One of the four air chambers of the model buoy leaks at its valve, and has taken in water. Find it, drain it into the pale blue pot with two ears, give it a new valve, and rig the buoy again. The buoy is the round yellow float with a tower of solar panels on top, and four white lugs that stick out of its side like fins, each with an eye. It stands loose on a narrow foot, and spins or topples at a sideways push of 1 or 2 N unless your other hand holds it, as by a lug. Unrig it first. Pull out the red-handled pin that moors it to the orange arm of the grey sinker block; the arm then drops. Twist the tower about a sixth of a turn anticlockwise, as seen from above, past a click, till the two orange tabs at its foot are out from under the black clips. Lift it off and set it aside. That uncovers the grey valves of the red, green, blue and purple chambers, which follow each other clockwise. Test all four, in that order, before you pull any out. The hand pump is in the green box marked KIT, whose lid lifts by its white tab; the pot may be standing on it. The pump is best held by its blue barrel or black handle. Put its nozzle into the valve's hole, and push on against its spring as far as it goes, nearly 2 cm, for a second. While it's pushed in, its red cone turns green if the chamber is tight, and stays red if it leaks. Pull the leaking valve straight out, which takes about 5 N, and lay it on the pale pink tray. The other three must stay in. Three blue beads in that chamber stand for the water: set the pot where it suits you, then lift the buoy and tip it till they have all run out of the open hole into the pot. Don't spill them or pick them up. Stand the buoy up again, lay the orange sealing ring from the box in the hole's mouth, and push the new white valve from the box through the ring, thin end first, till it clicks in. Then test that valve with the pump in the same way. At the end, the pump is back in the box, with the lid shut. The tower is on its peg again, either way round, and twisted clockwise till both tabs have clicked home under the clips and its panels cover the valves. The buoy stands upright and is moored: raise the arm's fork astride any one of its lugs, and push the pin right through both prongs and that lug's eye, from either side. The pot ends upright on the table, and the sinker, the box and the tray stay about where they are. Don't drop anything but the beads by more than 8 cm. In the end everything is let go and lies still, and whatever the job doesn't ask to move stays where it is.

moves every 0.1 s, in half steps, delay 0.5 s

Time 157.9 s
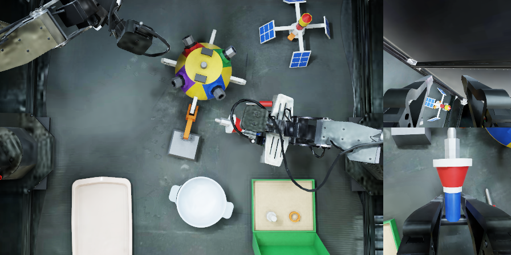C585 R531718274453588510520500598019 L474649344546550573543415532042

R498518501 L555630475449536457500
R498516501 L569640463443544469500
R500516500 L572630456438542472500
R503514501 L565628449432540478495
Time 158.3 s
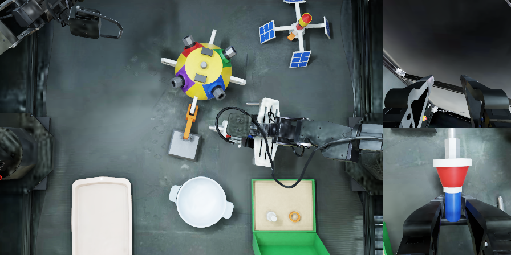C585 R530725273457590508517500599019 L457654349554536576513407535039

R500510500 L560622442432538481495
R503508501 L553614440432538485500
R503504501 L548606436431536487500
R503502501500500500520 L539602430428534491500
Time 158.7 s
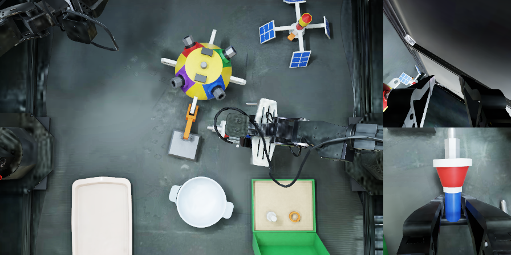C585 R529727273456589508517500599019 L465669345577535553497419558036

R503502501500500500520 L533596427428534493500
R503502501500500500516 L521586435435530496500
L516576438441528499500
L507558454455520501500
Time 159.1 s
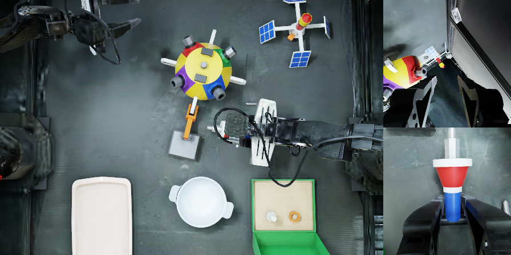C585 R529728273456589508517500599019 L475686335590539519505447585031

L504546466465514502500
L501532480478508503500
L498524489487504502500
L500520493491502501500
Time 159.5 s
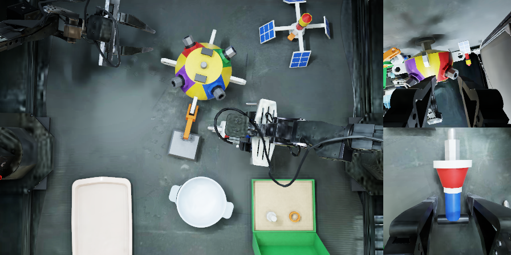C585 R529728273456589508517500599038 L480700323592536486521482596031

L499520496491500501500
L499518496494500502500
L499518496494500502500
L501514497494500502500
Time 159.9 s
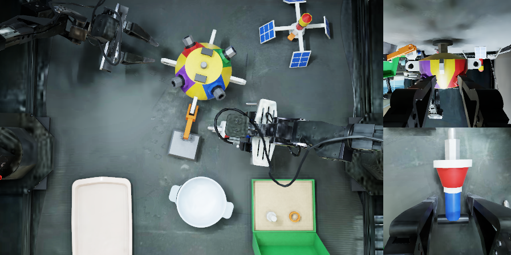C585 R529728273456589508516500599038 L481705319590534474529497596031

L501508497
L499506498
hold
hold
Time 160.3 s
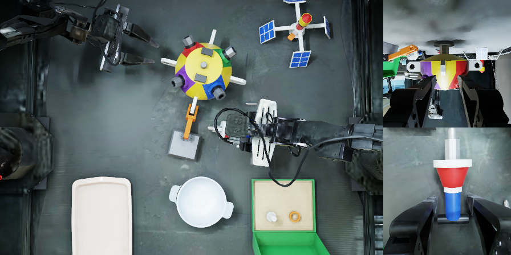C585 R529728273456589508516500599038 L481706319590534473529499596031

hold
hold
hold
hold
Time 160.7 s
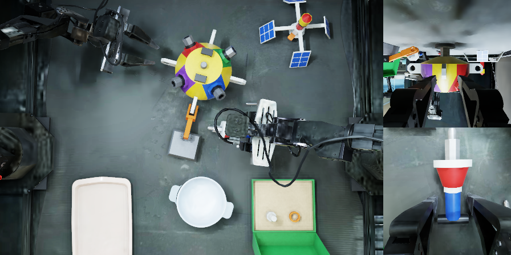C585 R529728273456589508516500599038 L481707318590533472529501596031

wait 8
R503488501 L515504494
R507476500 L529510490500502500500
R515456497 L540512485
R519442497 L544512487
R525426498500506500500 L536508493
R526416499499512498500 L531508496
R502426513498530494500 L521504498503502498495
R473442528500548493500 L516500499503502498495
R453450541504558495505 L511498502504502499486
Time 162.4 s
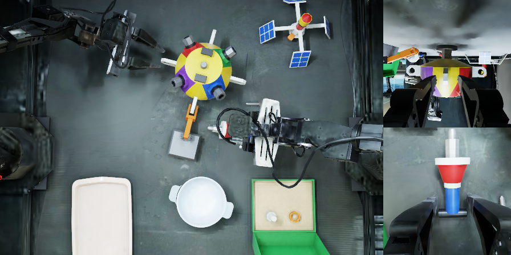C585 R531724273456590508516499599038 L485709316590533472529502596031

R444456550511562498505 L508496502504502499489
R442452556515564504505 L505496504504500499478
R441448559518564509500 L502496503503500498483
R445448551519556514500 L503498501504502499493
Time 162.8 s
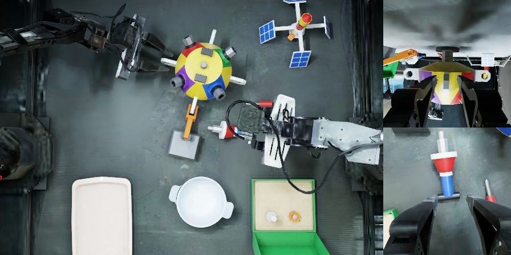C585 R535712274460591512530500595038 L490711315590533471530503595028

R451450545517550515500 L502496503503500498493
R461460536515536514500 L502496503503500498493
R469468526511526512500 L502496503
R478478515507514507500 L504498502
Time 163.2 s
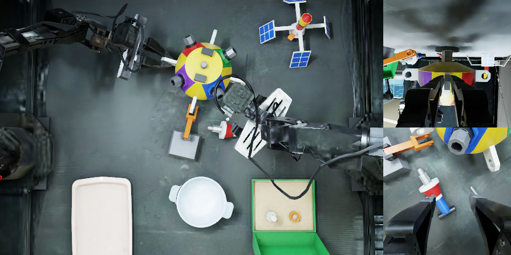C585 R528704283469590531566497575043 L490711315590533471530502595008

R486486505505504504500 L502498503
R489490502 L501498502
R491492501
R493492500
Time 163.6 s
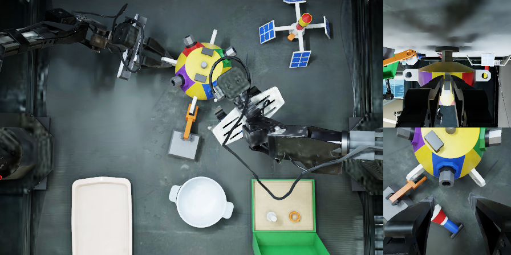C585 R522697290473584547585498553044 L490711315590533471530502595008

R490492500
R492494498
R496496501
hold
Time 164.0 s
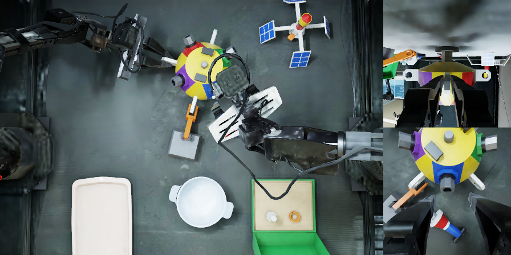C585 R521696291474583549587498550044 L490711315590533471530501595008

hold
hold
R501506502500502500500
R499510498501504502500
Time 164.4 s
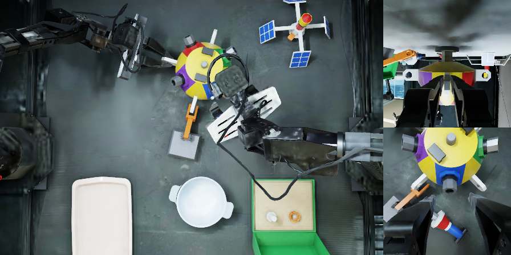C585 R520695291473582550587499550044 L490711315590533471530501595008

R499520498
R499524498501502502500
R499530506
R501532512
R502532513
R503530515
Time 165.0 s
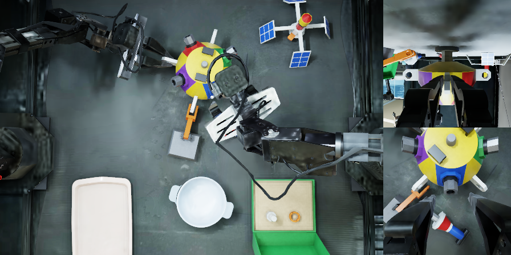C585 R520696291473582551588499548044 L491710315590533471530501595008

R503528519
R503528519
R507524517
R507518514
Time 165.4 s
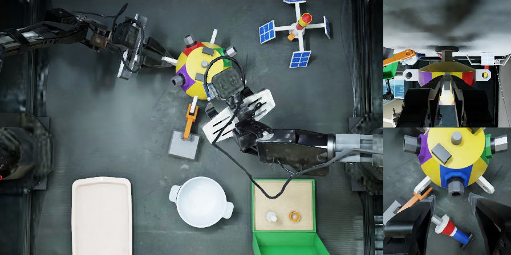C585 R518699291471581551588501548044 L491710315590533471530501595008

R511516509501502497485
R510510508501502497485
R513510508499502496491
R509508503
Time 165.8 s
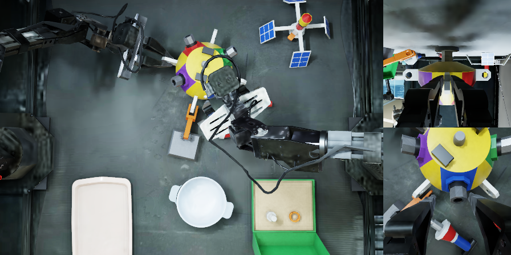C585 R516703293471581551587500548044 L491710315590533471530501595008

R508508502
R507506503
R507504503
R504502502500500500470
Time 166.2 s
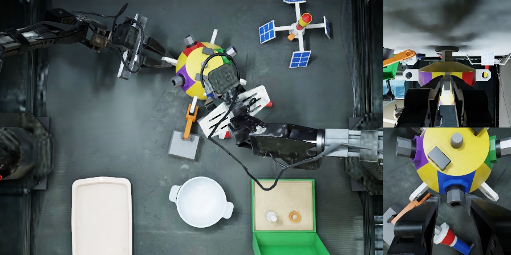C585 R516704295472581552588500548031 L491710315590533471530500595008

R504500502500502500470
R502498499500500500478
R500496500500500500478
R503498501500500500478
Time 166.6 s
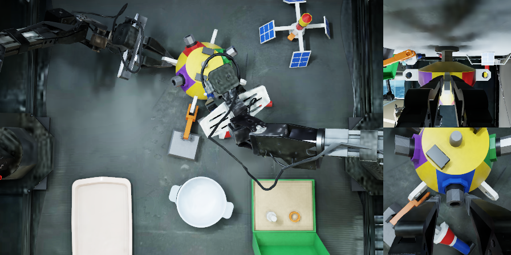C585 R517704294473581551588500548030 L491710315590533471530500595008

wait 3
R505492489
R509486482
R514478471
R516472460 L497502502
R517472462 L495502503
R514476464 L497504502
R507480471 L497502502
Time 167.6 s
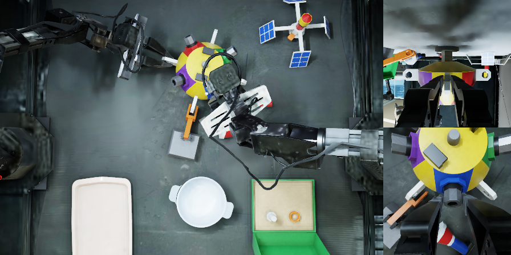C585 R518705294473582551588499547023 L491710315590533471530501595008

R504484478 L497504502
R503488486 L497504502
R498490489
R496494493 L498504501
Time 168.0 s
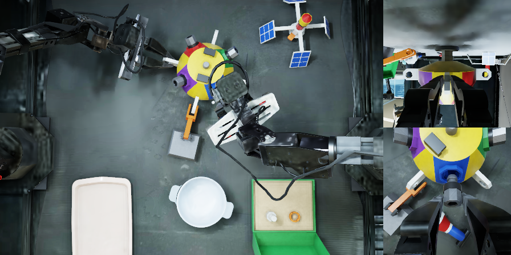C585 R522701289474582551588498547023 L491710315590533471530501595008

R496494493
R496494493
R496492493
R496494493
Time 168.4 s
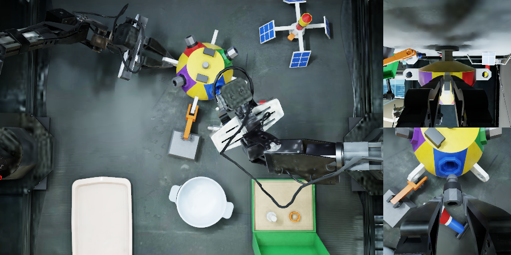C585 R523700287474582551588498547023 L491710315590533471531501595008

R496496498
R497496499
R497496499
hold
R498498501
hold
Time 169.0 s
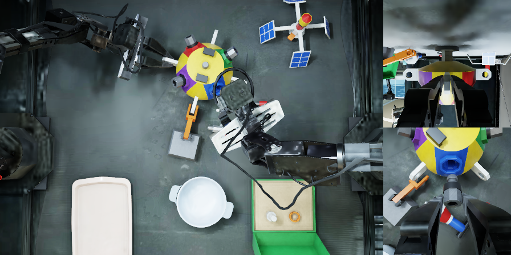C585 R523699286474582551588499548023 L491710315590533471531501595008

R498486501
R498472501
R490454500501500502490
R482442498502498503490
R444452489507490507490
R412470480512482511490
R379494464516474513490
R360508454518470517490
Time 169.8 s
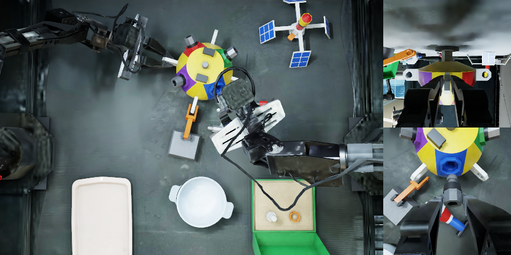C585 R523696286473581552588499547023 L491710315590533471531501595008

R353516440518468517490
R355520432518466517490
R361524420517464518490
R366528412515464519490
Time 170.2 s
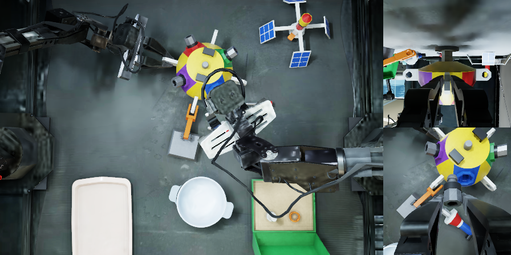C585 R510688284464576554584501554023 L491710315590533471530501595008

R376532403514462517490
R382538394514462517490
R394544386513462515490
R401544379512462514490
